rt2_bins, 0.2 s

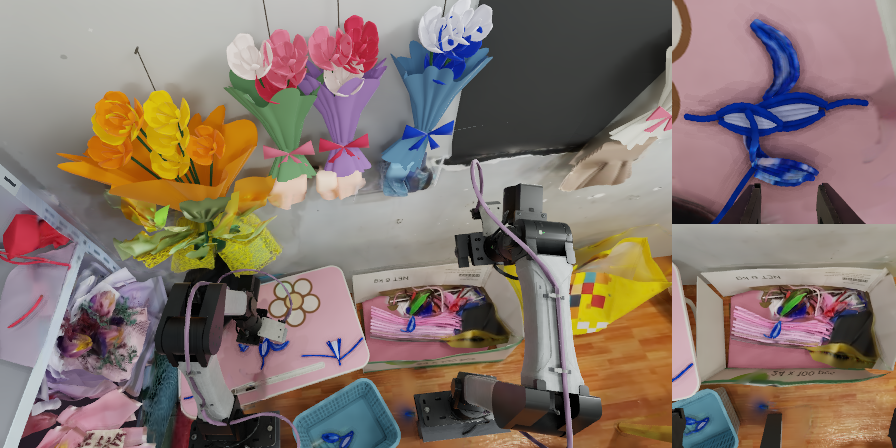R 272 -324 771, 44 -1 -90, -2 -100 0, 90. L 258 240 407, -1 -2 -100, -97 25 0, 25. Camera -93 12 1455, 57 -3 -82, -10 -99 -3

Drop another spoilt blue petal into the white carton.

0 128 128 128 128 128 128 0 130 124 128 128 128 124 186
